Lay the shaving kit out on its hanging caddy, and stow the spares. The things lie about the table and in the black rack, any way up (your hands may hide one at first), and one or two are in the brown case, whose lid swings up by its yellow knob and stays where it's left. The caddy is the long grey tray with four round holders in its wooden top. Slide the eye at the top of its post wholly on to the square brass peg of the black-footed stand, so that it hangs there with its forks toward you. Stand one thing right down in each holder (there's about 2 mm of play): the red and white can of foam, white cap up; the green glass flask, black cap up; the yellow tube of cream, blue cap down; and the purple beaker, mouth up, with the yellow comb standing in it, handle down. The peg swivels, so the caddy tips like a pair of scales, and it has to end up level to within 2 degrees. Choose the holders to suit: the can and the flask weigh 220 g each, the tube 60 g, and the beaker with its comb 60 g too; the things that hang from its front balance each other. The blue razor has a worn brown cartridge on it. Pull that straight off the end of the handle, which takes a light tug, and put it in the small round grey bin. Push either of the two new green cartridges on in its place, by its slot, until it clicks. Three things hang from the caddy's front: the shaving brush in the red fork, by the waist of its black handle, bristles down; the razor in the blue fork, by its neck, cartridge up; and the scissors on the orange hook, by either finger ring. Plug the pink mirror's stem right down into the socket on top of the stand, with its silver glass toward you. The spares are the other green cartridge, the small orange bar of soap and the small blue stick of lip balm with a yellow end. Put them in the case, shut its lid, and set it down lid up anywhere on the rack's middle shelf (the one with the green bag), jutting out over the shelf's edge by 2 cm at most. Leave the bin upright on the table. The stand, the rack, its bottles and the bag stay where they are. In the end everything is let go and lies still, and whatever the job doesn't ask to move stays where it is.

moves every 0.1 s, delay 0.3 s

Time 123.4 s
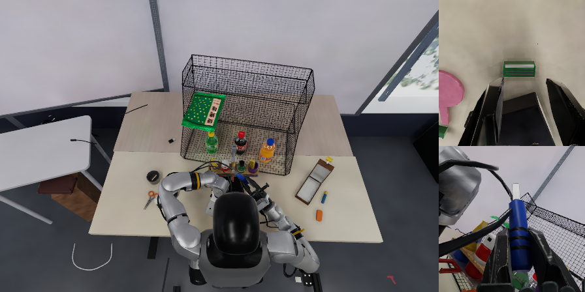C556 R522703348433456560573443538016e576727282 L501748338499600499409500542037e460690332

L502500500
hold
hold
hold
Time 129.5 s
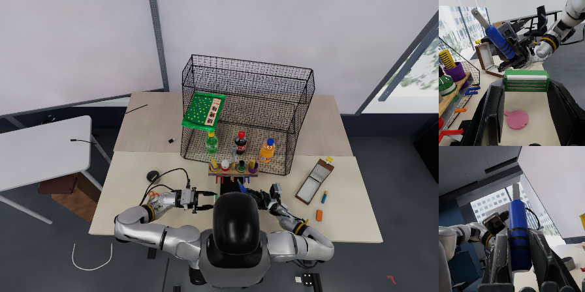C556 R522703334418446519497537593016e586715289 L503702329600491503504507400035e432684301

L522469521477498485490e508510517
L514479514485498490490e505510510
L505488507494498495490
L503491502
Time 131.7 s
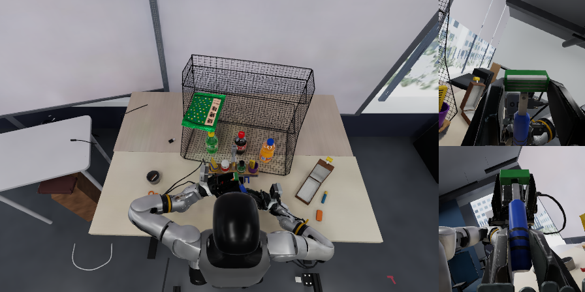C556 R522703334418446519497537593016e586715289 L517688340591462518502461408035e437693313

L504505496
L504507496
L503507497
L502505498
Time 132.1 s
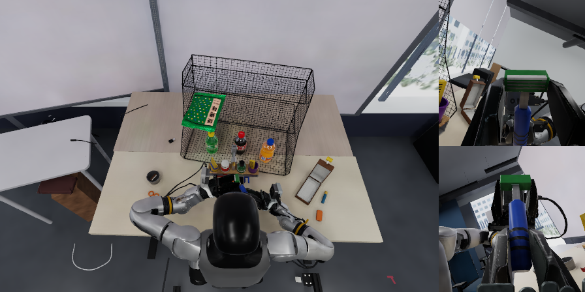C556 R522703334418446519497537593016e586715289 L518690339591462519503461408035e437696313

L501504498
L501504498
L501504498
L501504498
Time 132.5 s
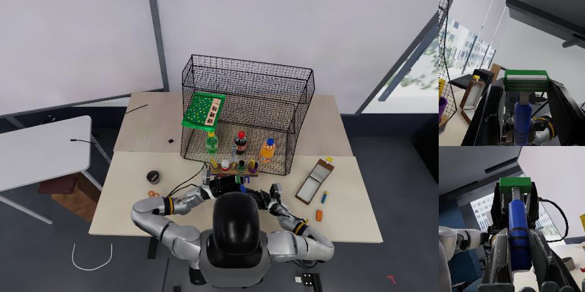C556 R522703334418446519497537593016e586715290 L519690339590461519503462408035e438697313

L501504498
L501504498
L501503498
L501503499
L501503499
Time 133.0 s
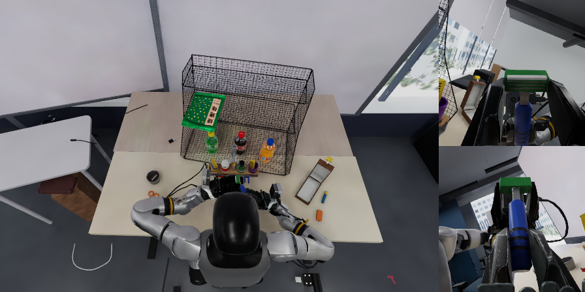C556 R522703334418446519497537593016e586715289 L519691339590461519503462407035e438697313

L501502499
L501502499
L501502499
L501501499
L501501499
L501501499
L501501499
L501501499
L501501499
L501501499500501500520
L501501499500501500520
L501501499500500499517
R499502499 L497492504502497496500
R499502499 L497493504502497497500
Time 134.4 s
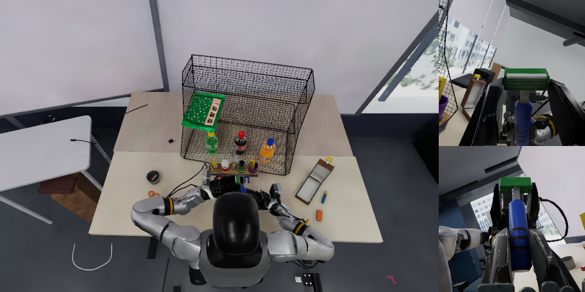C556 R522703334418446519497536593016e586715290 L520694337592465516501460408051e438697313

R499502499 L498495502
L499497502
L499498501
hold
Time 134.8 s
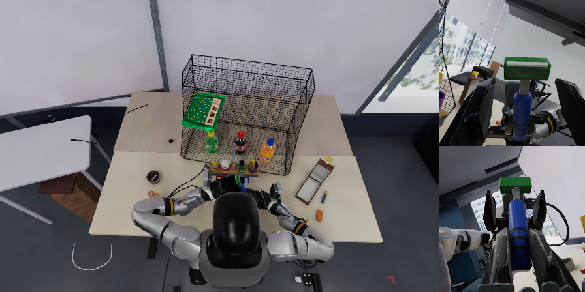C556 R522703334418446519497537593016e586715290 L519692338591463518502462408054e438697314

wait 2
L495502499
L490504498
L477510495
L467515494
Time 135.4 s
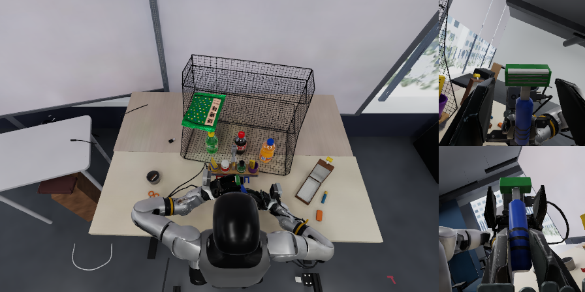C556 R522703334418446519497537593016e586715289 L519692339591462518503463407054e437697312

L461519493
L461518494
L470514496
L478510498
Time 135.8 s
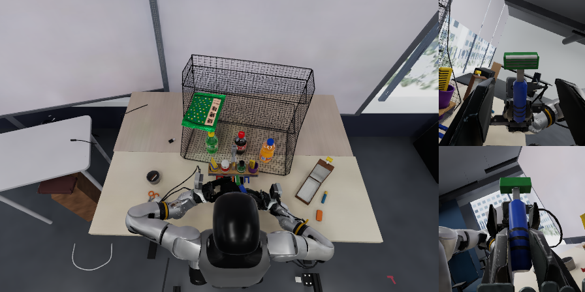C556 R522703334418446519497537593016e586715289 L509696336591462517503464407054e434695307

L489506500
L494505501
L498504502
L498504502497499500500
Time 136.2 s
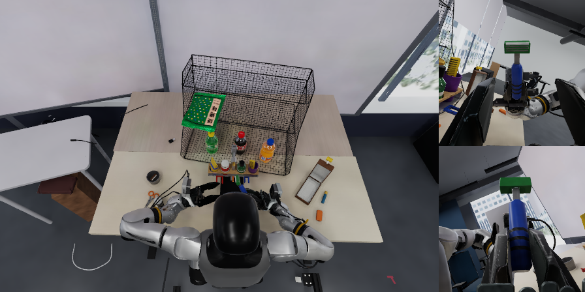C556 R522703334418446519497537593016e586715289 L501699334591461516502465406054e432693302

L498503502497499500500
L498503502497499500500
L499503501
L499502501
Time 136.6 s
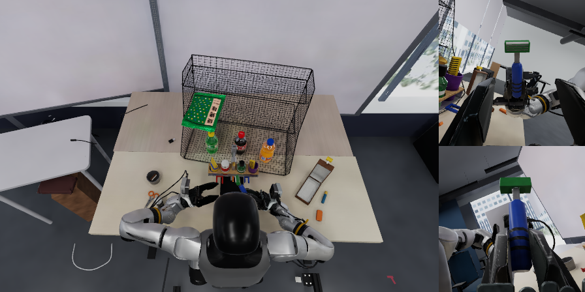C556 R522703334418446519497537593016e586715289 L500699334591461516502465406054e432693302

hold
hold
hold
hold
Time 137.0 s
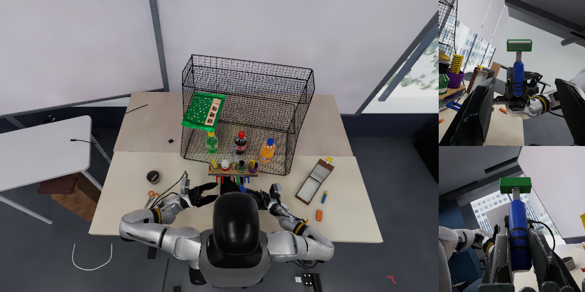C556 R522703334418446519497537593016e586715289 L500700335591462518503463407054e432693302

R503502501502502499490 L500500496498500500489
R505504502503504497490 L501500493496499499489
R512510506507512491490 L504503490488497496493
R518514508510519486490 L507507489481495493500
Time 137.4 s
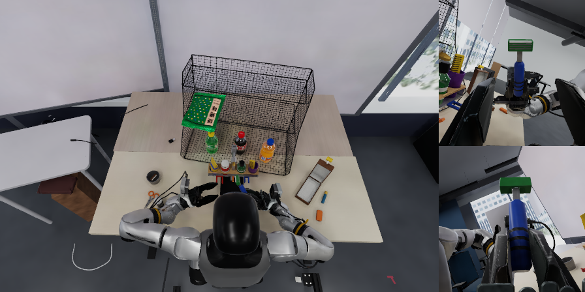C556 R522703334418446519497537593016e586715289 L500700335591462518503462407051e432693301

R522519511514526480490 L510517496476490492500
R524519512517528478490 L511524504474485491500
R518517513521526475490 L507532514475478493500
R513515512523524474490 L502536520478474497500
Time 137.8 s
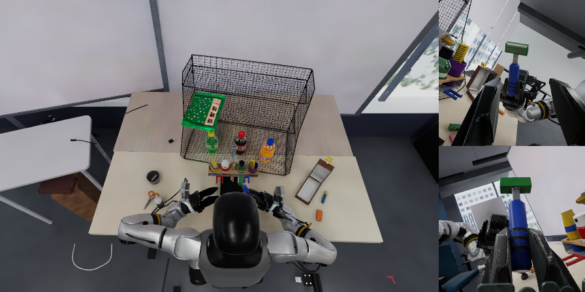C556 R527708336416456531519529594016e587714285 L501704333586462534507443418043e432696300

R504513511525521472490 L500530518484477500500
R500512510525519471490 L499523515488482501500e510529492
R497511510526517470490 L499511507494490500500e506517492
R497511510526517470490 L500502503499495500500
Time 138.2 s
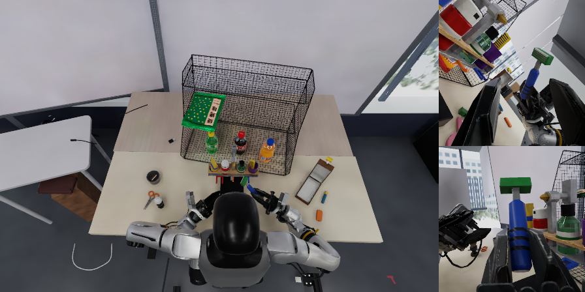C556 R531714340416471547550495587016e587713281 L502717339570473567523421444043e435708299

R494510511526517472490 L502496500
R492508510527516473490 L502496498
R484505510530513477490 L502496497
R477504509531510479490 L502496497
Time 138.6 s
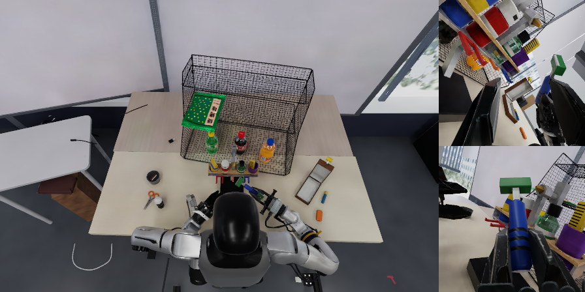C556 R530718343419484556556452567016e585716279 L502721341563479575530418452043e436713297

R469501508533507482490 L502497498
R465501506534505484490 L501498499
R466501505531503486490 L501499499
R469505504527502487490
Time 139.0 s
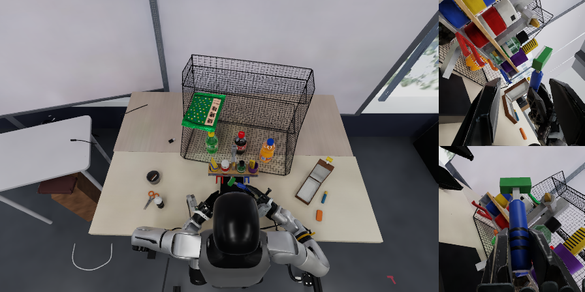C556 R522719346423481561548419535016e580723280 L502720341563478574530418451043e437714297

R478505502518501491490
R486504501511501494490
R494502500505501498490
R497499500
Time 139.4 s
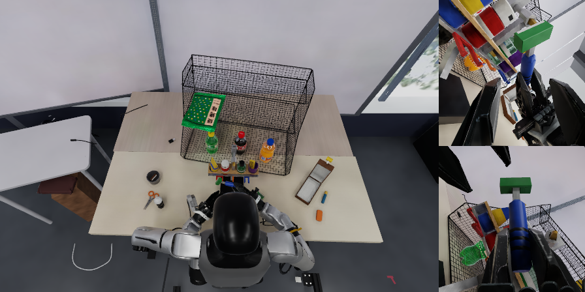C556 R512718348422472556537407505016e573729284 L502720341563477574529418450043e437714297

R498499500
hold
hold
R499498500
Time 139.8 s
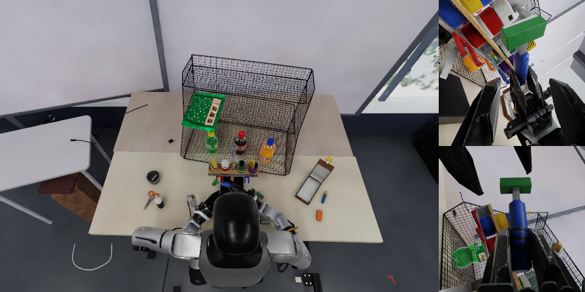C556 R510719348421472554532405498016e572730285 L502720341563477574529418450043e437714297

hold
hold
hold
hold
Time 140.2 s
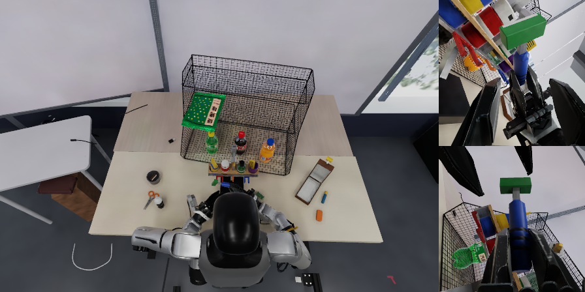C556 R510719348421471554533406498016e571730285 L502720341563477574529418450043e437714297

hold
hold
L501499502
L503498504
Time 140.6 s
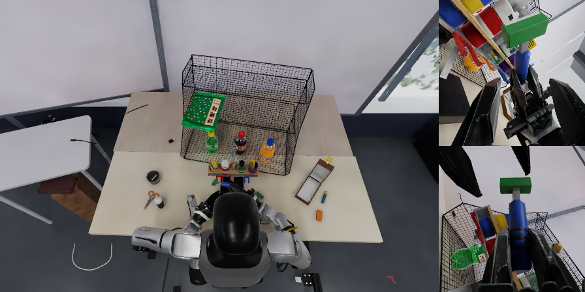C556 R510719348421471554534406498016e571730285 L502720341563477574529418450043e437714297

L508496509
L512495514501501500500
L513494517
L512496519500501501500
L509498515
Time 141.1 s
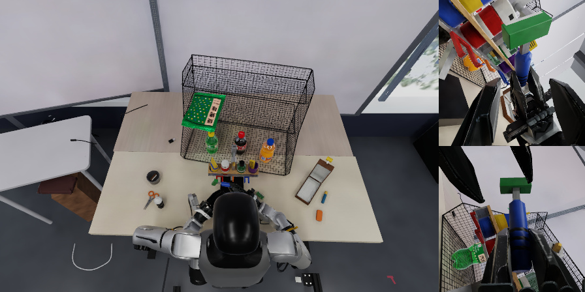C556 R510719348421471554534406498016e571730285 L504719342563477574528418450043e438714299

L506499511
L502500507
L500499505
L499498504
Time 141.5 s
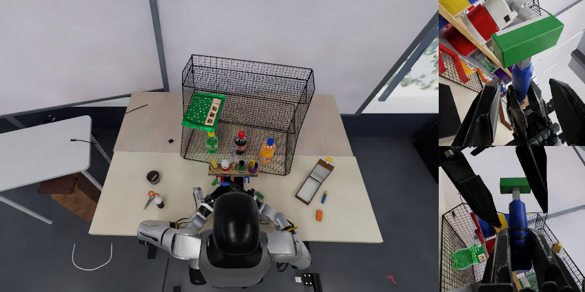C556 R510719348421471554534406498016e571730285 L508718347565477573527418450043e440716303

L499498503
L499498503
L499498503
L499499503
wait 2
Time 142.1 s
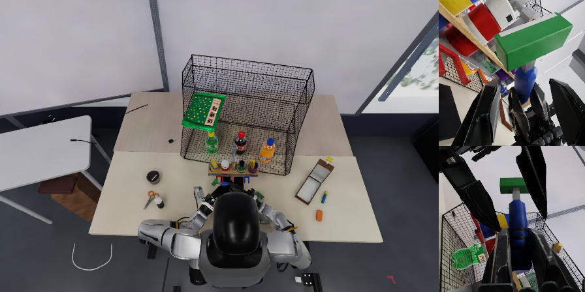C556 R510719348421471554534406498016e571730285 L509718348564477573528418450043e440716304

hold
hold
L500500500500500500460
L500500500500500500460
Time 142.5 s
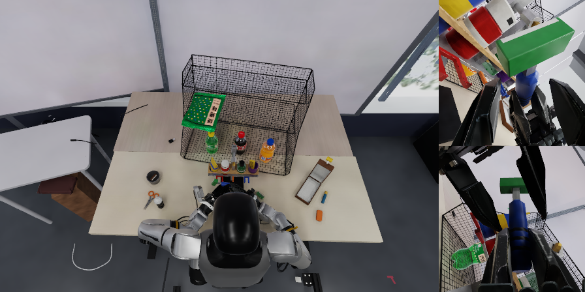C556 R510719348421471554534406498016e571730285 L508717349564477573528418450043e440716304

L500500500500500500471
L500499500500500500483
L500500500500500500483
L500500500500500500484
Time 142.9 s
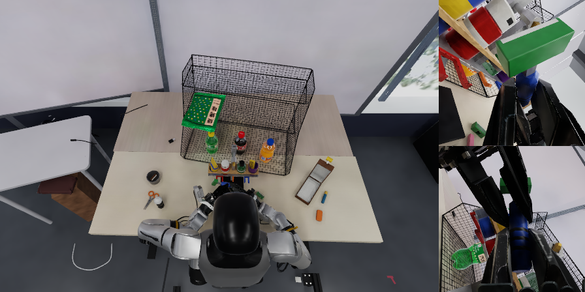C556 R510719348421471554534406498016e571730285 L508717349564477573528418450017e440716304

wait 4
R500500500500499500516
R500500500500500500516
R500501500499500499513
hold
hold
hold
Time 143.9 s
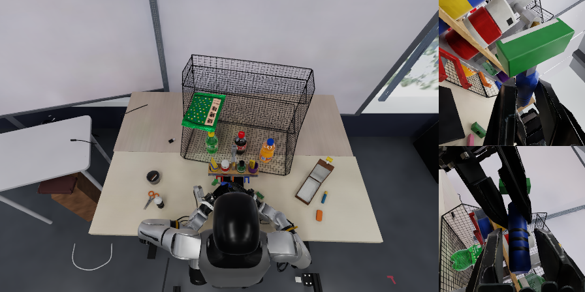C556 R510719348421471554534406498031e571730286 L508717349564477573528418450017e440716304

hold
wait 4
R503501498500500500522
R506502496500500500522
R514504491501500501513
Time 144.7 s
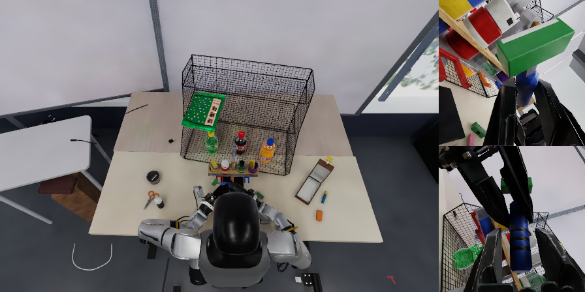C556 R510719348421472554533406499031e572730285 L508717349564477573528418450017e440716304

R520505487
R524507485
R525508485
R527505490499503502500
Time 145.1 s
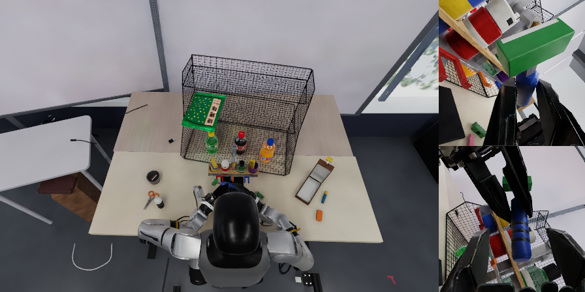C556 R514720345421471554534406499053e574728282 L508717349564477573528418450017e440716304

R529503494497507503500
R540499502493515507500 L507500499500502503490
R550494507491522510500 L514501497500504507490
R562490512488529514500 L534503491502511515490
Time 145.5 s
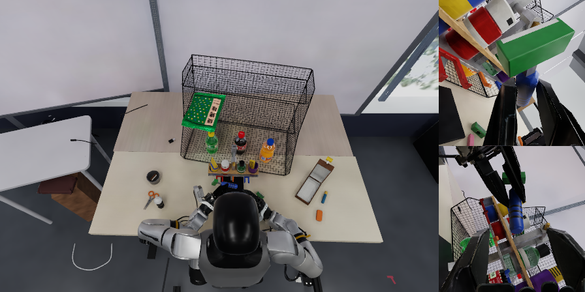C556 R523723341423472557535406500053e578724276 L508717349564477573528418450017e440715305

R570488514486533516500 L550507486503517522490
R575488514485535517500 L556519477509521527490
R577489514484535517500 L553531470513521529490
R574494509483534518500 L538537475515514530490
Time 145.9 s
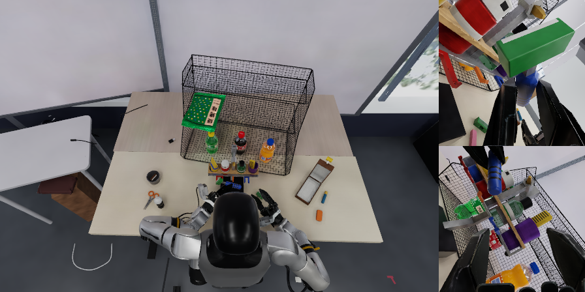C556 R542722343449474582548412502053e579718266 L518718348574487566535424446017e443715309

R570498505481532520500 L524536483516508530490e514505509
R562507496480529523500 L507527501512497533490e509498510
R556513490479526526500e490490482 L500519513509489535490
R552518484478524528500e491490484 L495509522507483535490
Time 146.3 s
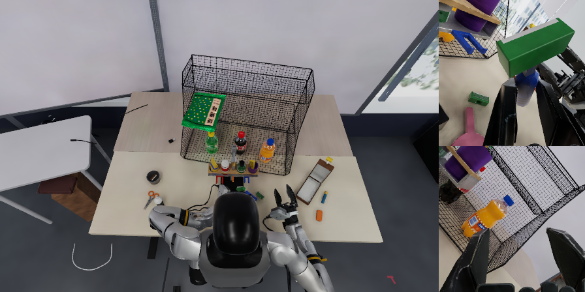C556 R564721346485485598564423498053e578713258 L532727341586504551544443430017e449715317

R550519483478523529500 L493509524505480535490
R547521481478522528500 L491509522503482531490
R545524479478522528500 L491508519502484527490
R540533472478519529500 L492506514501489517490
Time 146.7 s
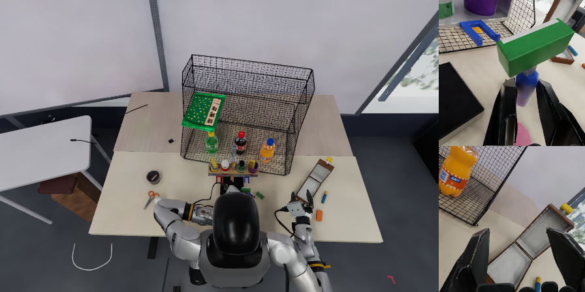C556 R585726342519517597586449492053e576709252 L531734346567535566574479436017e455712323

R536540466478518531500 L495503509501493510490
R532545463479517529500 L497500505500497504490
R528545463481515527500 L501498503
R521533471486511519500 L502497502
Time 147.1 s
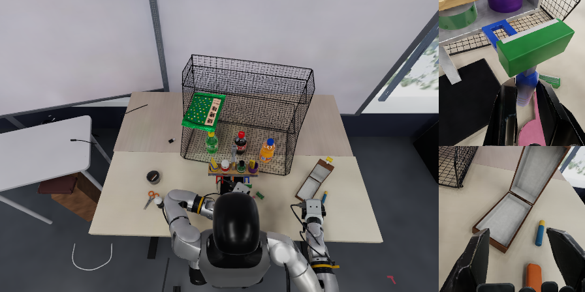C556 R595735336527546585595476483053e577706252 L529737350549547573584498445017e462709328

R517521479491508512500 L502497503
R512508489496505504500 L502496502
R511503493498503500500 L501497502
R509499496 L501498501
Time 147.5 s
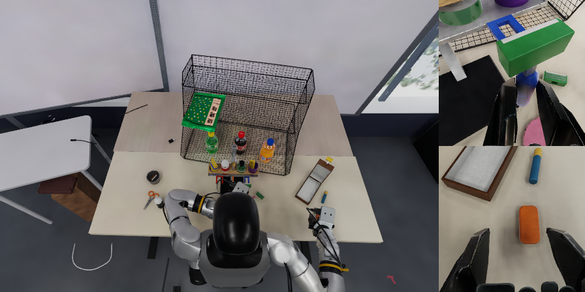C556 R602749326520569569596500472053e578704252 L529737351546549574585500447017e462709329

R509499496
R509499497
R509499497499502498500
R508498497
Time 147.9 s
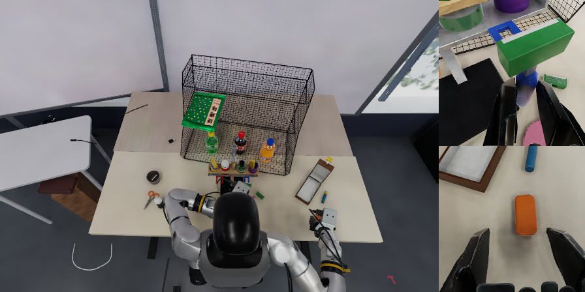C556 R602751324518572567595504470053e579704252 L529736351546549574585500447017e463709329

R505498498
R503500498
hold
hold
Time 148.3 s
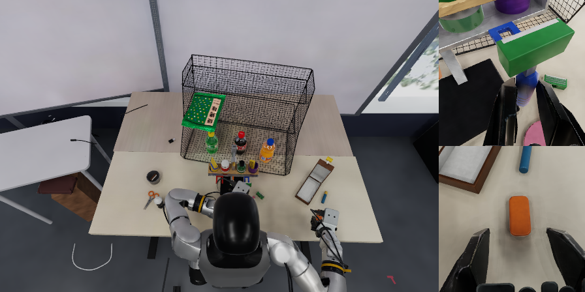C556 R604751324520572567595502468053e579703252 L529736351546549574585500447017e463709329

hold
hold
L500500501
L501501503500499499490
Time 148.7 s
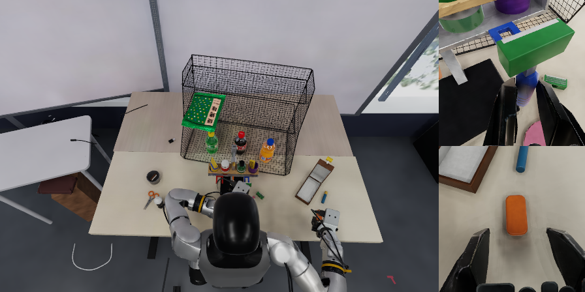C556 R605751323521572566595502468053e579703252 L529736351546549574585500447017e463709329

L501501507
L501501510500499498490
L501500513
L500500514
L499502513500499500490
L497504512500499501490
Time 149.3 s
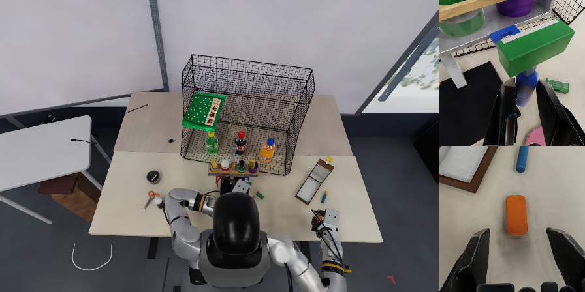C556 R605751323521572566595502468053e579703252 L530737354546548574585499447017e463708329

L497504509
L497503506500499502490
L498502503
L499501501
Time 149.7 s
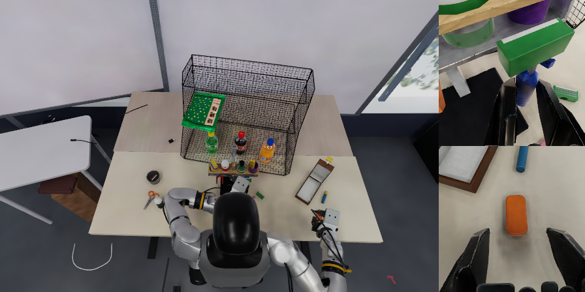C556 R605751323521572566595502468053e579703252 L530738357546548575585500448017e463708329

L500500501
hold
hold
hold
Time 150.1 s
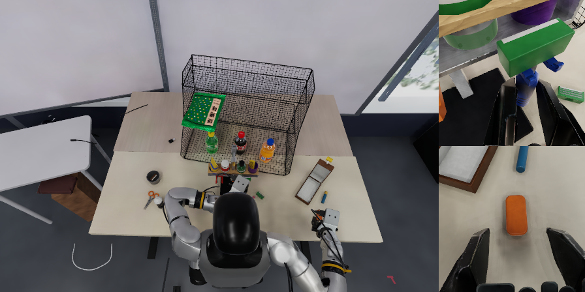C556 R605751323521572566595502468053e579703252 L529738358545549575585500448017e463707330

hold
L500500500500500500514
L500500500500500500514
L500500500500500500512
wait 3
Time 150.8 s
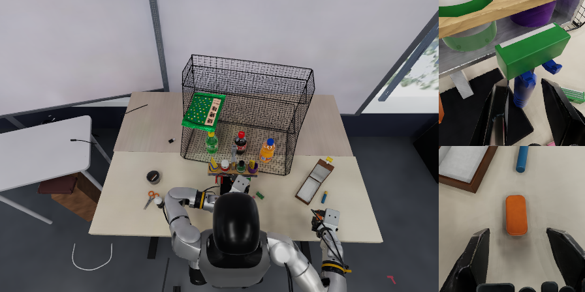C556 R605751323521572566595502468053e579703252 L529738358545549575585501448029e463707330

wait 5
R500502503
R501505506
R504512512501499499500
R506518516
R505516513
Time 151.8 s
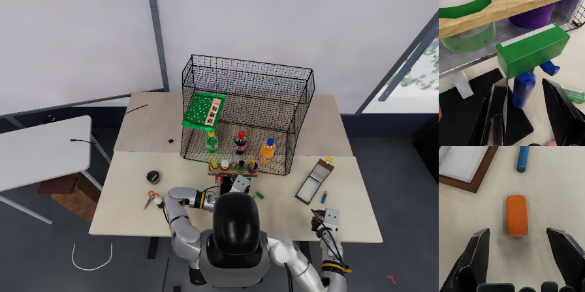C556 R604751324520572567595503469053e579704254 L529738358545549575585501448030e463707330

R503513508
R501507503
R501503502
R500502500
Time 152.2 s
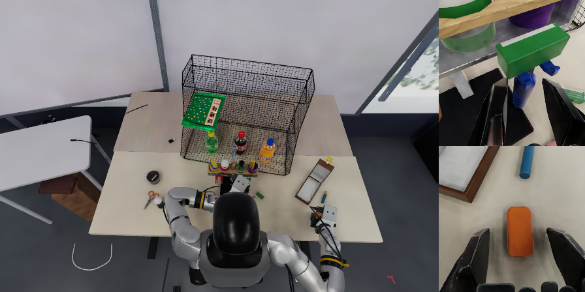C556 R606756329520571567595502469053e581708257 L529738358545549575585501448030e463707330

R500502499
R499502499
R499502499
R499502499
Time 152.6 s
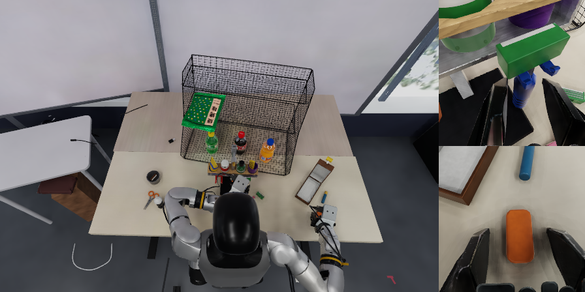C556 R607756330521570568595501469053e581708258 L529738358545549575585501448030e463707330

R499502499
R499502499
R499502499
R499502499
R499502499
R499502499
R499501499499499501460
R499501499499499501460
R498501500500499501460
R498501500500500501477
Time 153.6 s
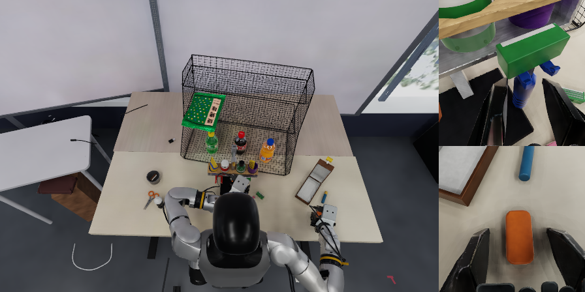C556 R607756330522570568595501469046e581708258 L529738358545549575585501448030e463707330

R498501499500500501477
R498501499500500501478
hold
hold
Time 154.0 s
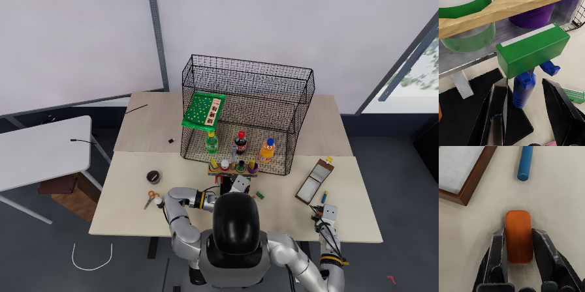C556 R607756330521571568595501469023e581708258 L529738358545549575585501448030e462707330

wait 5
R500498500 L498499497500501499500
R500495500 L497497495499503499500
R501484500 L493492487498507497500
R503474501 L491488480497511495500
R505466504501500497490 L489485475496513494500
R507457512505500495490 L491484472495514493500
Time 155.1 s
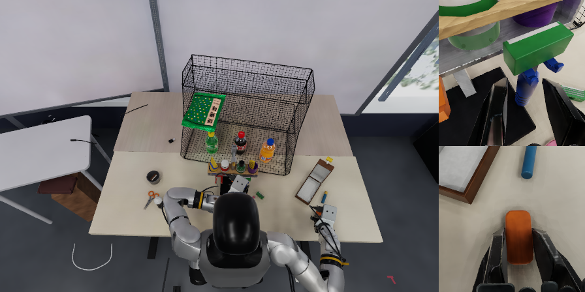C556 R605756329519573566595503470023e582707258 L528737357547549573584499446030e459706329

R505461520506499495490 L489483476497511491500
R502464528506498494490 L487482480498508489500
R501474545507497494490 L479474486503504483500
R500482558507496495490 L472465490506502478500
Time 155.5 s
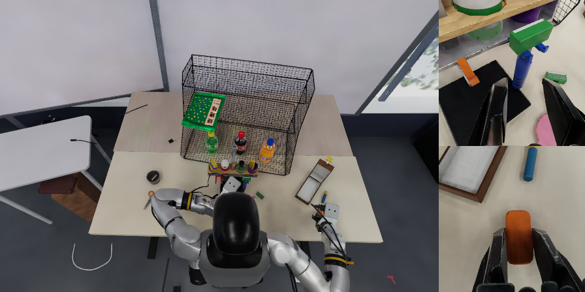C556 R604749328517575564596504471023e583703258 L523733351558548566577493437030e450702325

R504496564504495497490 L461458496510497475500
R509507562501495499490 L456454499512495474500
R513512551500496499490 L449458505514491481500
R515510544501497498490 L442463513514486488500
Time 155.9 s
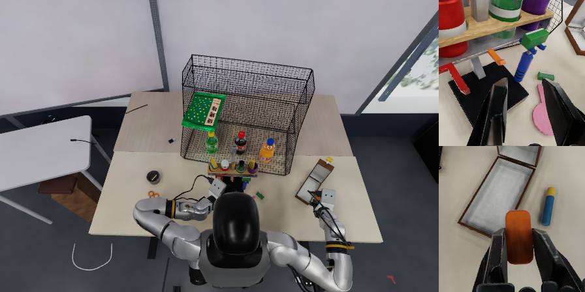C556 R602743343514571569598502478023e588703268 L513725348567535566574480436030e438697313

R514507528500498497490 L436475516511482496500
R514498520502499496490 L431488517506480502500
R512495510502501495490 L426505514500478509500
R510488511504501495490 L424516510496477514500
